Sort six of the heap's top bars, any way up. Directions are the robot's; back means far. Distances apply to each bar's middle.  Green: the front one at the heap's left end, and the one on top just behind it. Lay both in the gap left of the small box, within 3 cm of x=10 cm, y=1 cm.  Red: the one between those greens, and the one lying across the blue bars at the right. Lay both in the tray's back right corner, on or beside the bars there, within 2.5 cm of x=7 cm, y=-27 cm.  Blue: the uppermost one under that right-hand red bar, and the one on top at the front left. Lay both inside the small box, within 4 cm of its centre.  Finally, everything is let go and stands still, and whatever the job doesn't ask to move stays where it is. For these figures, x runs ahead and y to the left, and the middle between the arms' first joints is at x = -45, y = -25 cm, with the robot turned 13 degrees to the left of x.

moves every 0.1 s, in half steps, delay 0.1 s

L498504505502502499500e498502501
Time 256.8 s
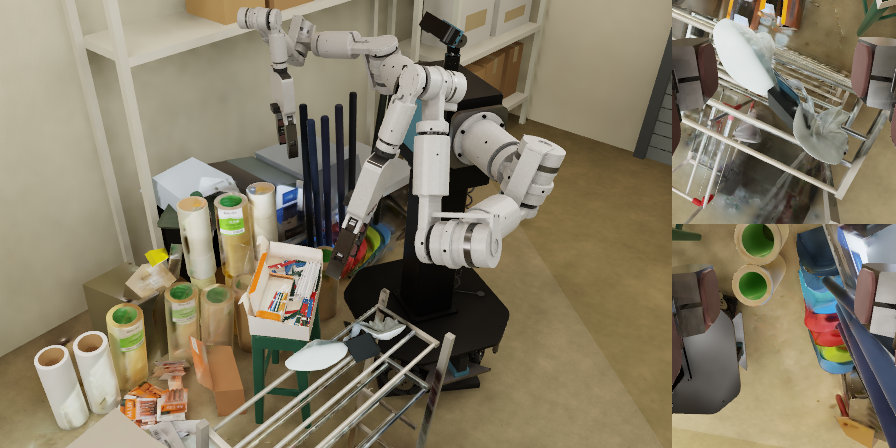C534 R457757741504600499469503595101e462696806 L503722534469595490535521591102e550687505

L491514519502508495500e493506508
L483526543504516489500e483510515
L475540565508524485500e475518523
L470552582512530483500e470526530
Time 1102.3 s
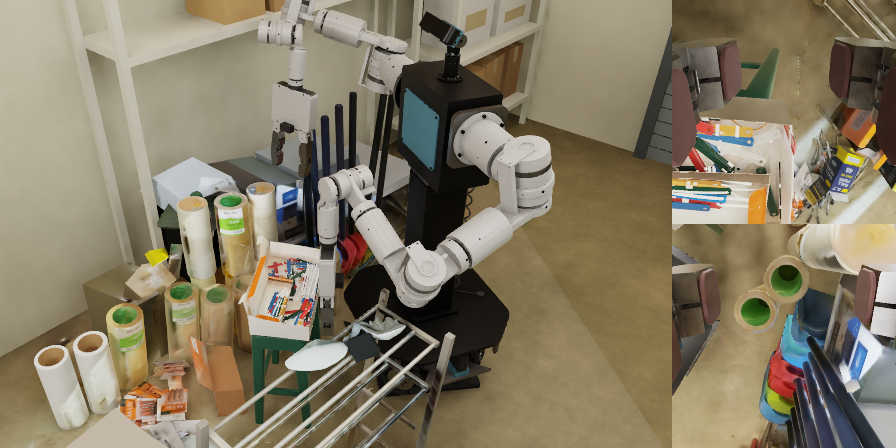C534 R461760712490599496421495561101e461665795 L493813581501600501493501400073e545735528

hold
hold
hold
hold
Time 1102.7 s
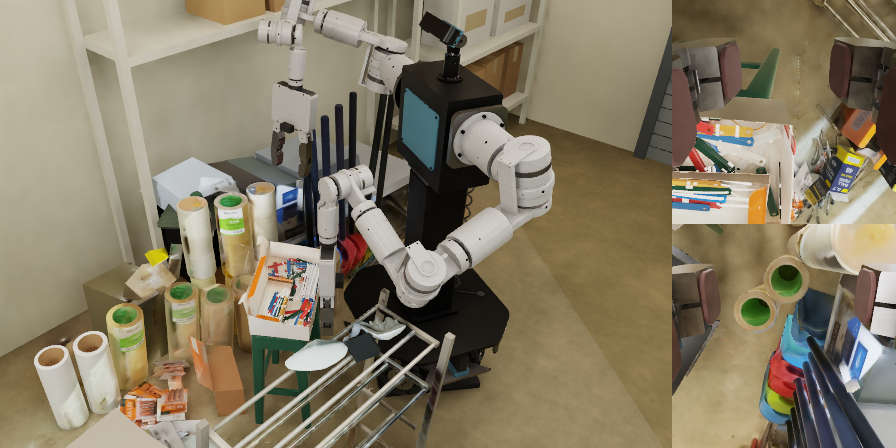C534 R461760712490599496421495561101e461665795 L493813581501600501493501400072e545735528

hold
hold
hold
hold
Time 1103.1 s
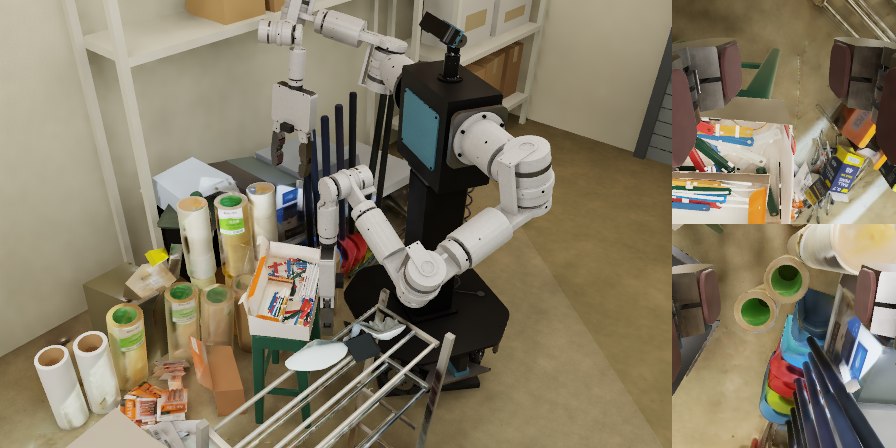C534 R461760712490599496421495561101e461665795 L493813581501600501493501400071e545735528

hold
hold
hold
hold
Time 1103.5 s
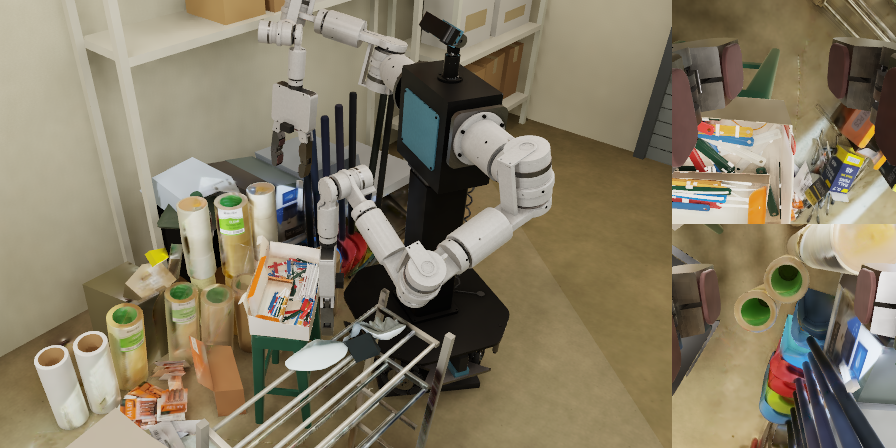C534 R461760712490599496421495561101e461665795 L493813581501600501493501400070e545735528

L483502501504500498500e495494503
L440506504512500497500e486482504
L404506498517498499500e480472505
L419504492513498500500e484476503
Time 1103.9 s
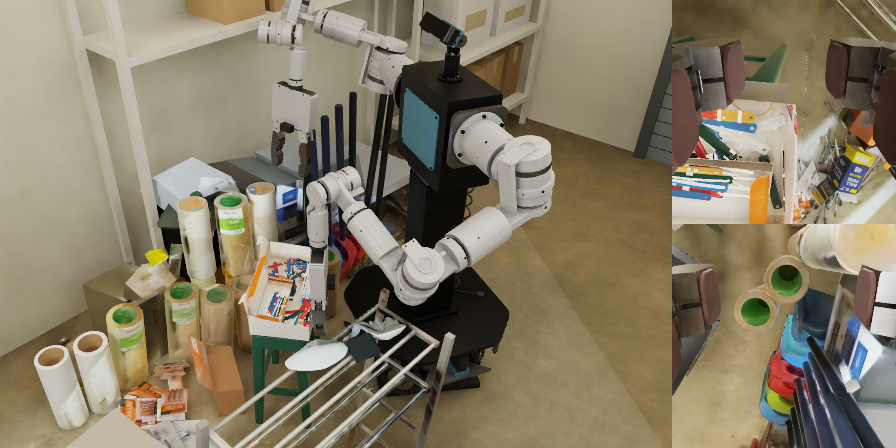C534 R461760712490599496421495561101e461665795 L485814581502600507493507401070e544734528

L464500493505498502500e494488501
L492500497
hold
hold
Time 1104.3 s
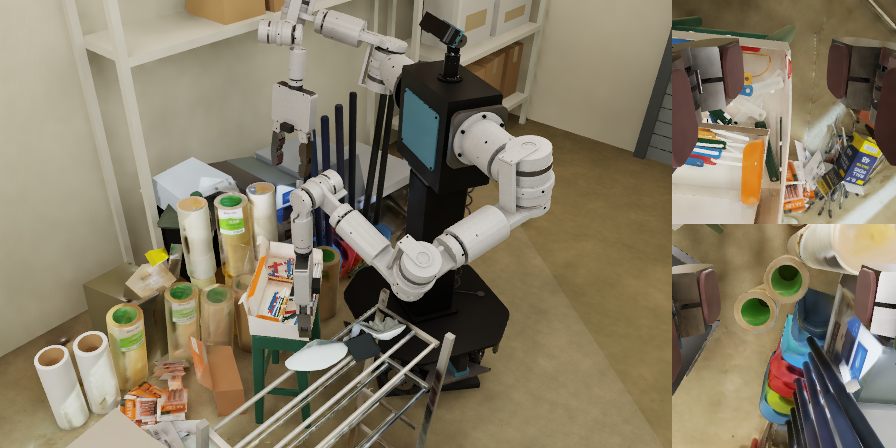C534 R461760712490599496421495561101e461665795 L477814581501599511493511401072e542731529

hold
hold
hold
hold
